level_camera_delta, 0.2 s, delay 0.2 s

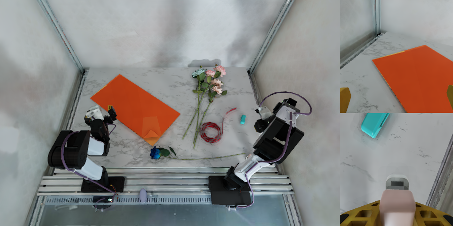R 489 889 435, -4 98 19, 96 -1 27, 22. L -364 843 512, -31 16 94, 94 -13 33, 93. Camera 967, 1 86 51, 100 -1 0

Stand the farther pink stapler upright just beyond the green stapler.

R486500560494529502478 L500500500500500500500
